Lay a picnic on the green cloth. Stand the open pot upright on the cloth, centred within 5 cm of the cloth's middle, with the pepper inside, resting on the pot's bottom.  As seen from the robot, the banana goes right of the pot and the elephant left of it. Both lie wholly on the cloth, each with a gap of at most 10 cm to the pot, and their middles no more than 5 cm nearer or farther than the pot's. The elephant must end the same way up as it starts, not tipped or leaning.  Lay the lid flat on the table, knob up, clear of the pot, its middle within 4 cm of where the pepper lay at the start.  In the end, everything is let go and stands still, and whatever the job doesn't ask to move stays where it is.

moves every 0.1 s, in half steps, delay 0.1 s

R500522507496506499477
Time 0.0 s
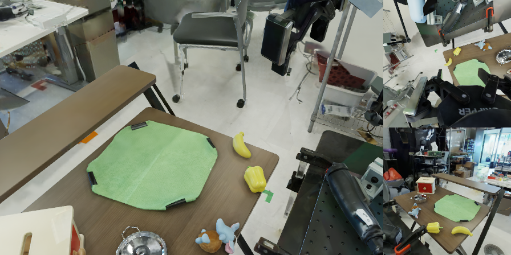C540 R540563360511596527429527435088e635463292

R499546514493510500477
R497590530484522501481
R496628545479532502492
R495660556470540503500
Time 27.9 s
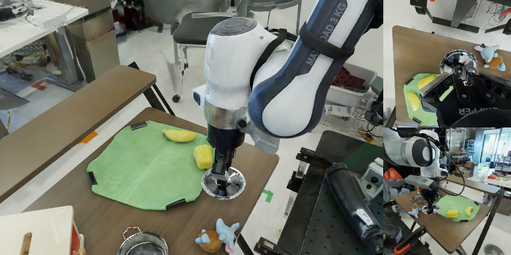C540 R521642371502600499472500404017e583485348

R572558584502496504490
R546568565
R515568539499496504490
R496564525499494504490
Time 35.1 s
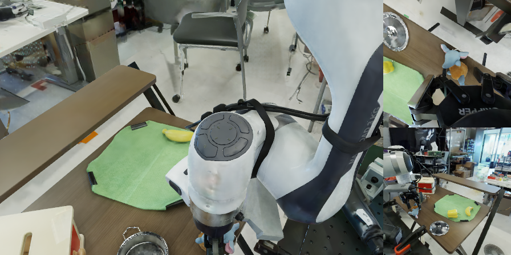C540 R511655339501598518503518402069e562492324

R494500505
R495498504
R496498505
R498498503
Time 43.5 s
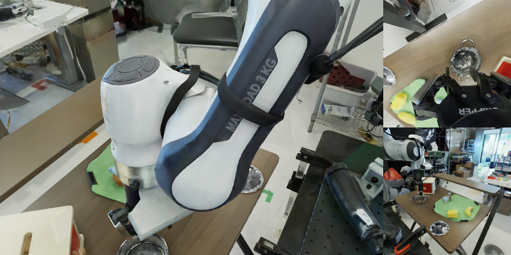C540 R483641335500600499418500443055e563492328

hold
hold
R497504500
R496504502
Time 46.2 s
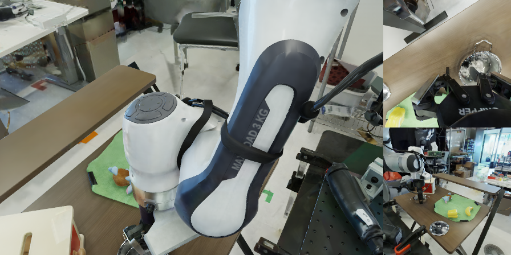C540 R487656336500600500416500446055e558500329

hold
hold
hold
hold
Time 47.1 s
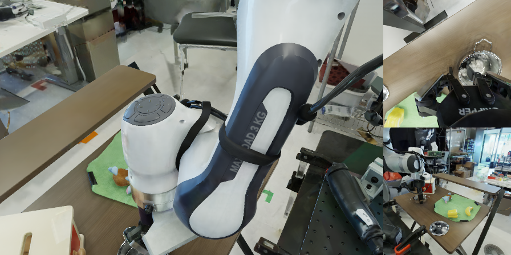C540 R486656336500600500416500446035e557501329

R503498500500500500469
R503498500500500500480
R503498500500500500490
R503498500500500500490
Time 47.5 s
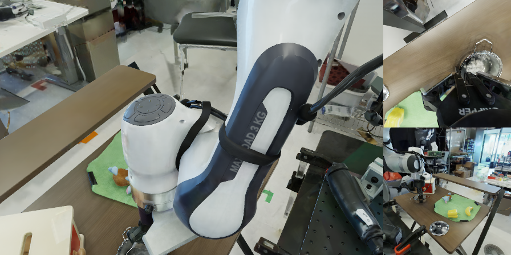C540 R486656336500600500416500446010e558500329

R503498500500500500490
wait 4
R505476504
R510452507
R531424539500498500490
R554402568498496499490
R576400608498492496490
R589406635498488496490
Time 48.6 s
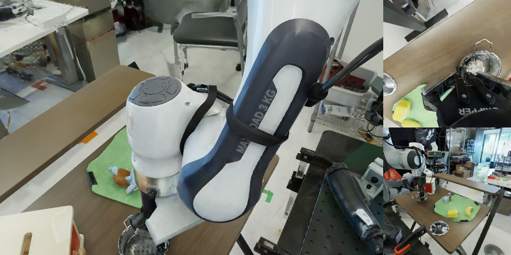C540 R488649342499600501415500447010e562495330

R582426650497486498490
R567446654497484498490
R539468655496484499490
R509484654494484498490
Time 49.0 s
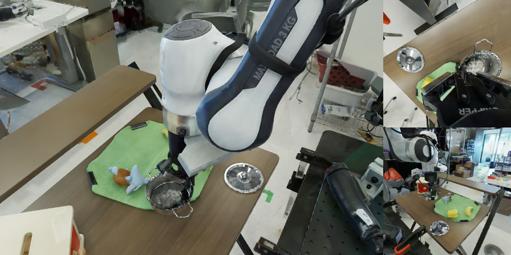C540 R499639367500600502418501443010e572488339

R471502654494484498490
R439518654494484501490
R411546644494484501490
R396570634492484501490
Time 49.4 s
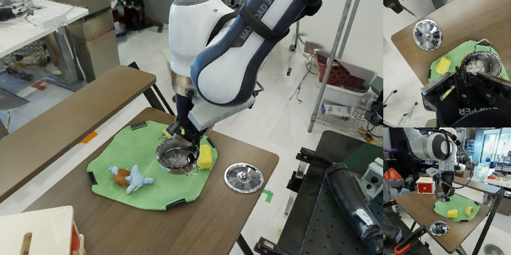C540 R500637391501600503421502439010e575492348

R402586604492488501490
R412592579492490501490
R433584549492492501490
R450570530493494502490
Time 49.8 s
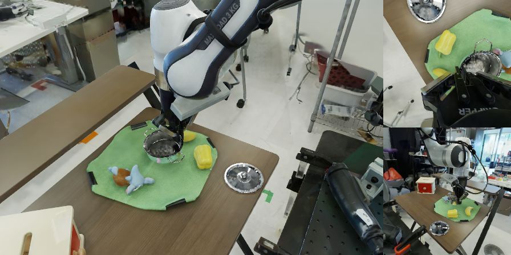C540 R491646406501600503423503436010e569506356

R465550516493494502490
R473534509493496502490
R478518506493496502490
R480508503493496502490
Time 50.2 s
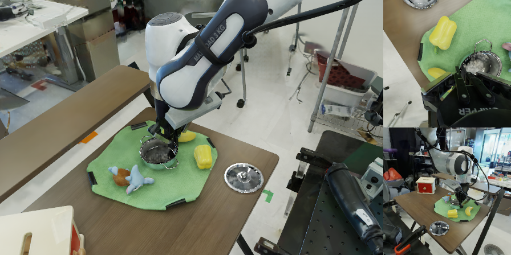C540 R488654408501600502424502435010e566515358

R484504501494496501490
R486502499494494501490
R487504500494494501490
R488504499494496501490
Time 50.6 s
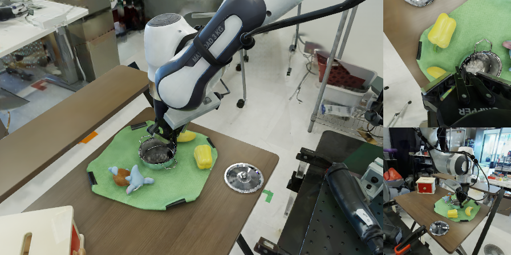C540 R487654409501600502424502435010e566516359

R490504500494496501490
R493504500
R494504501
hold
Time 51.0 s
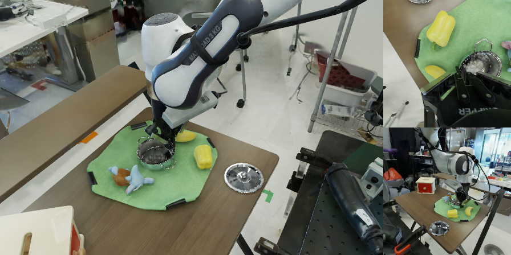C540 R486654409501600501425501433010e566517359

hold
hold
hold
hold
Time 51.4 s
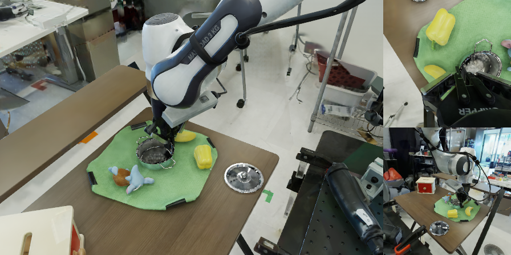C540 R485655409500600500425500433010e566518360

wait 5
R503498500500502500518
R503498500500502500518
R503498500500502500517
R503498500500500500508
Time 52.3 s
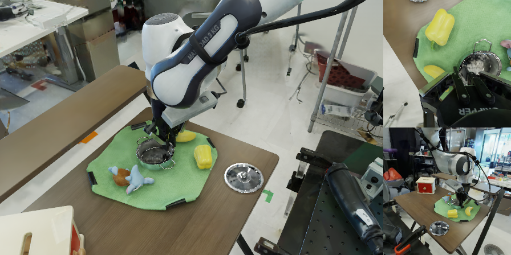C540 R485655409500600499425500434023e566518360

R507476498500502500500
R510454497500504500500
R540426483500528500500
R574404466501550498500
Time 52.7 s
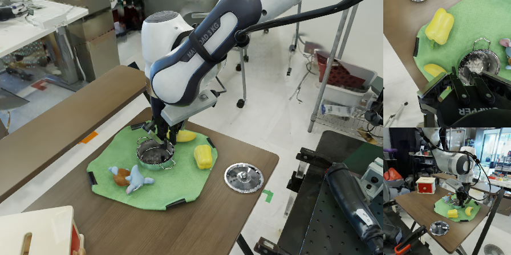C540 R484652409499600500424499435027e567516359

R610412450500572497500
R633424440502584497500
R626448443504576498500
R610466448504564498500
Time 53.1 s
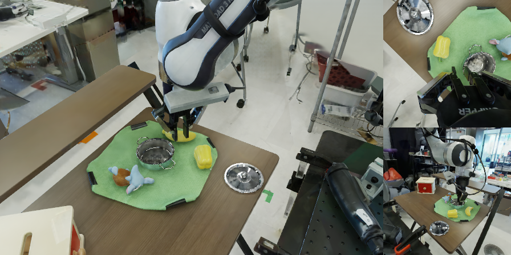C540 R495642405500600498407499462027e571503356

R577478458504544501500
R553484470504532501500
R530488483506520502500
R517490490506512502500
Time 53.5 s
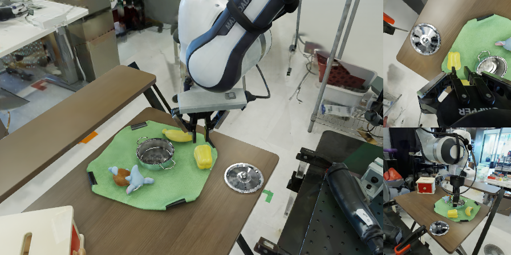C540 R506640399501600498401501483027e575494351

R509490494505508504500
R507492498503506502500
R506492499
R506492499
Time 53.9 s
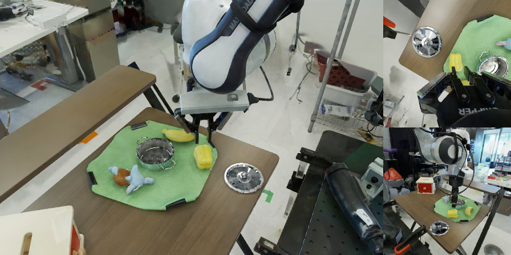C540 R507640399501600498401501486027e575493350

R504492498
R502494497
R501496498
hold
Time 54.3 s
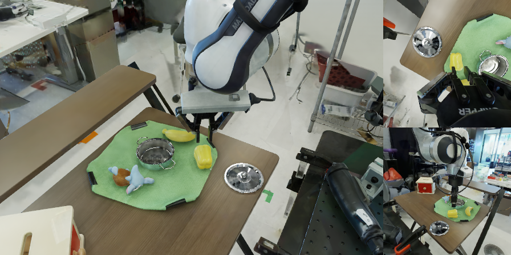C540 R507639399500600499401500488027e575492350

hold
hold
hold
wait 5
R499526502500500500538
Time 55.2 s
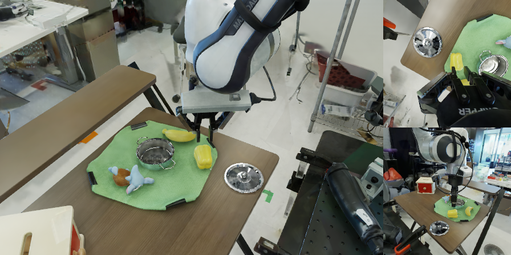C540 R508638398500600500401500488027e576492349

R499548502500502500538
R499572502500502500534
R498590503500502500525
R494586505500502500515
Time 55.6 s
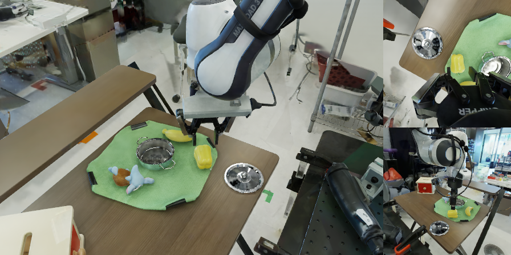C540 R509643398500600500401500489055e574494350

R490574510500502500505
R486554512
R483538512
R483524512
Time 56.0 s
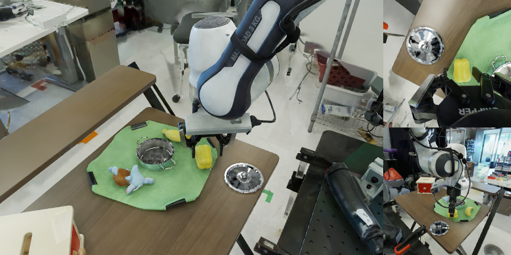C540 R510652397500600499401500489066e571499353

R484516511
R487512510
R488510509
R488512509
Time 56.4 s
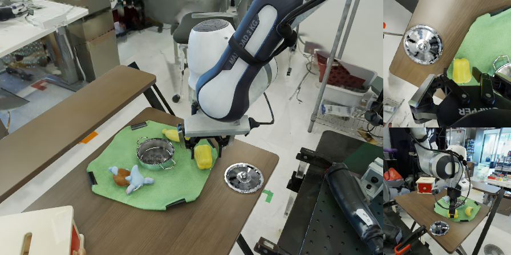C540 R509653398500600499401500489066e571501354

R490512507
R494510505
R498506503
hold
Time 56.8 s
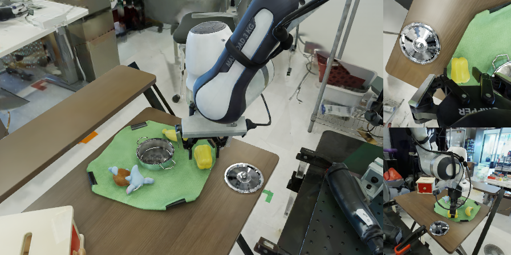C540 R507655399500600499401500490066e570503354

hold
R501496498
R502496497
R502496497
R504496498
R504496498
R504496498
R504496498
R504496498501498498460
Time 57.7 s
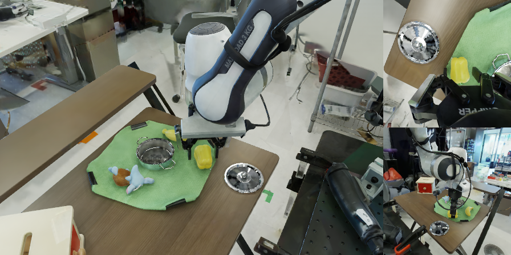C540 R507655399500600500401500490066e569503354

R504496498501498498460
R504496498501500498460
R504496498500500500460
R504496498500500500460
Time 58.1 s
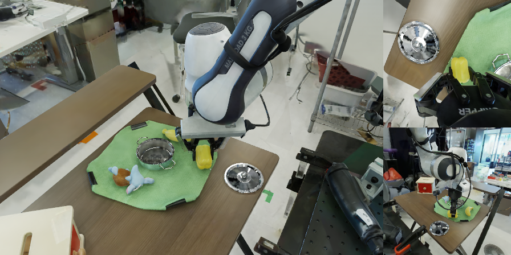C540 R507655399500600500401500489041e569503354

R504496498500500500460
R504496498500500500460
R504498498500500500460
R504498498
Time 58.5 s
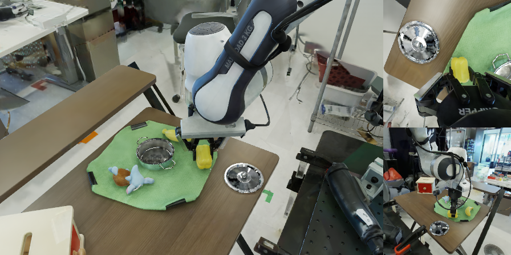C540 R507655399500600500401500489040e569503354

hold
hold
hold
R497480500
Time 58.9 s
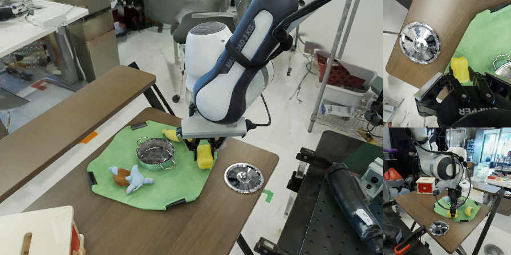C540 R508655399500600500401500489040e570502354

R493460502
R460436503
R432418501
R389424501
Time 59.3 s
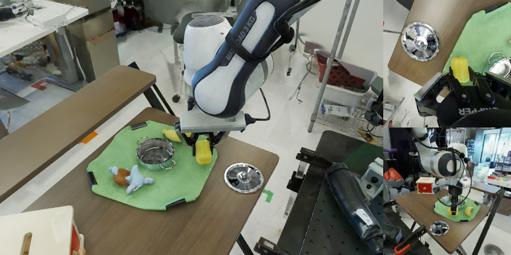C540 R506650399500600500401500489040e570500352

R353440502
R346472504
R354500507
R383532512
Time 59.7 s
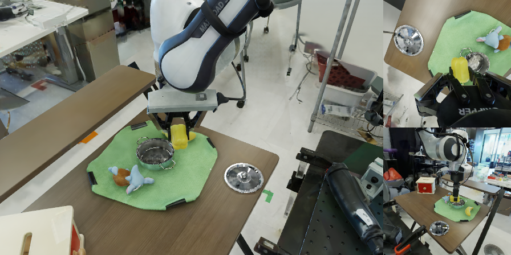C540 R489637399500600501401500489040e568499349

R411550515
R441558515
R459554514
R470542510
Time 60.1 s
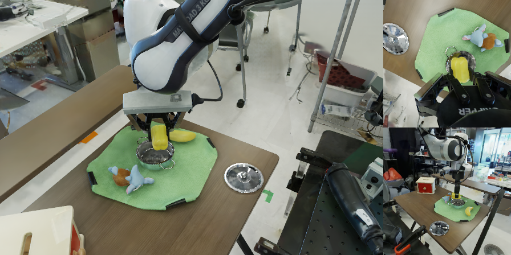C540 R479640400501600501401501489040e563506349

R475530506
R476520505
R478518503
R480518503
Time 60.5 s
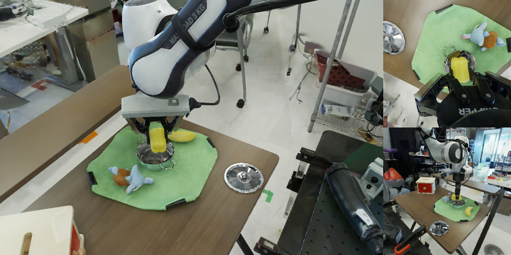C540 R478642400501600501401501489040e562509349

R480518503
R482518501
R484514501
R487506500
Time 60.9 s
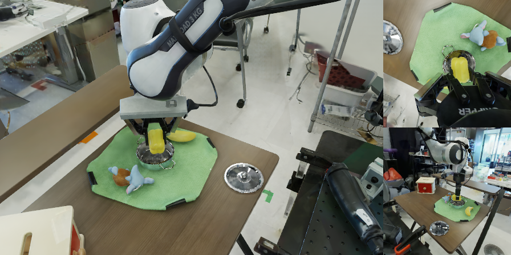C540 R477643400501600501401501489040e562511350

R493500500
R497496500
R501494498
R502496497
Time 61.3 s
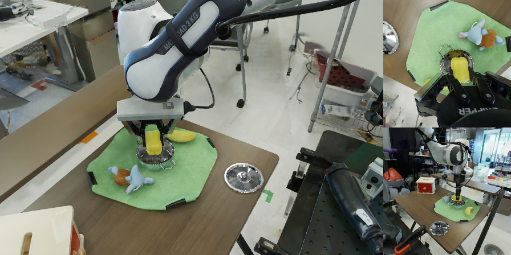C540 R475644401500600501401500489040e561513350

R505496496
R505496496
R505496496
R504496498
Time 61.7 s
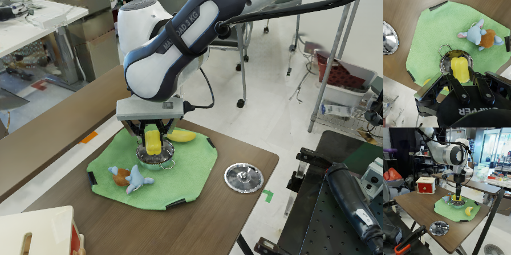C540 R475644401500600500401500490040e561513350

R504496498
R504496498
R501510498
R499524502
R500540500
R500554500
R496556502
R491552506
R484542511
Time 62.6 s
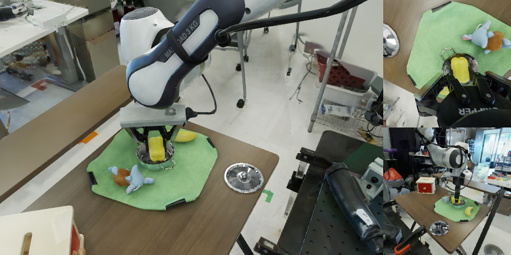C540 R478649399502600499401502490040e560515351

R482534511
R480526513504498505490
R482520511504498505490
R482516511504498505490
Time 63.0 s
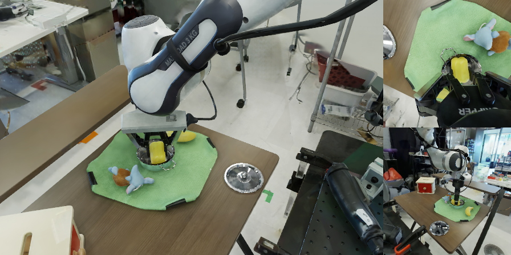C540 R478653399502600498401502490040e560517351

R483514512
R483514512
R483514512
R486514509
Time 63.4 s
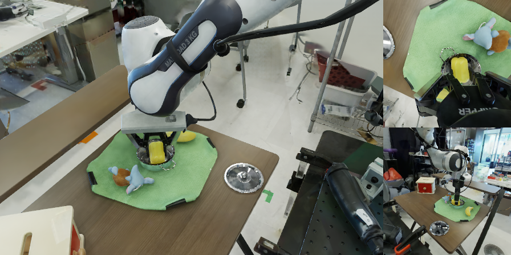C540 R477653399501600499401501490040e560518351

R490510507
R494506505
R498500503
hold
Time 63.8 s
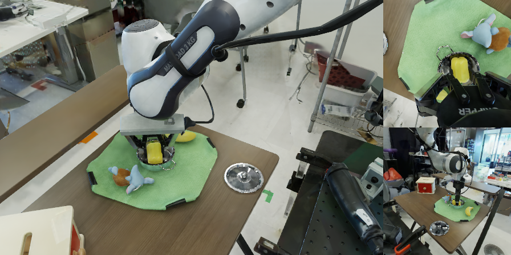C540 R475654400500600500401500489040e559520352

hold
hold
R503498500501500498514
R503498500501500498510
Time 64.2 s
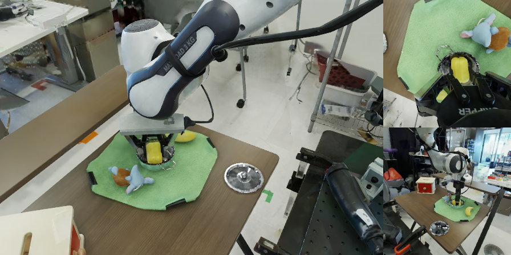C540 R475654401500600500401500489040e559520352

R503498500501500498510
hold
R503474500
R503450500
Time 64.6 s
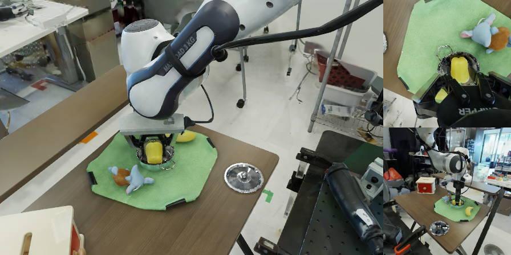C540 R475654401500600500401500489050e559520352

R503404502
R506362505
R512332511
R520318517
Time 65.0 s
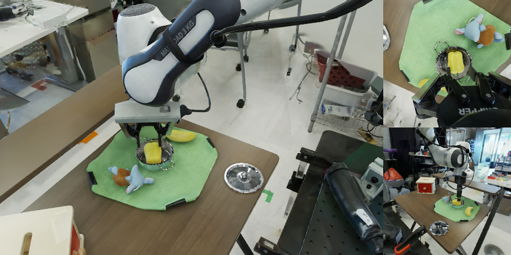C540 R472644403498600501401498489050e561515351

R526348522496500495500
R529386525496500495500
R528436519495500496500
R523470513495500496500
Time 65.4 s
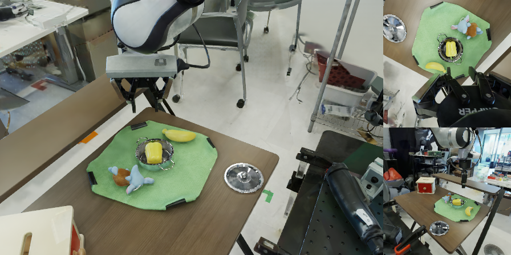C540 R472622408498600502401499489050e565505349

R516492502495500496500
R512496494495500496500
R507496490495500496500
R506496492
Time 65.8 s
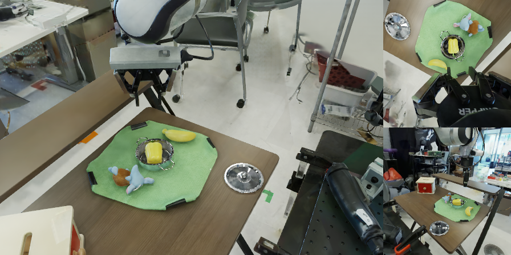C540 R474620410499600502401499489050e566504350

R506496492
R503494492
R502494494
R501496496
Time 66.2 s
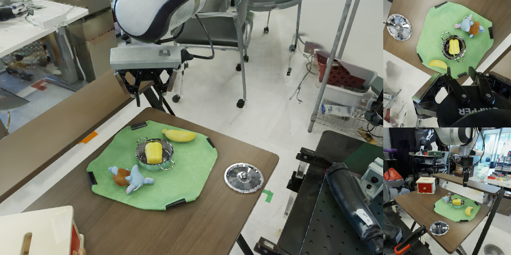C540 R474620410500600501401501489050e566504350

R501498496
hold
hold
hold
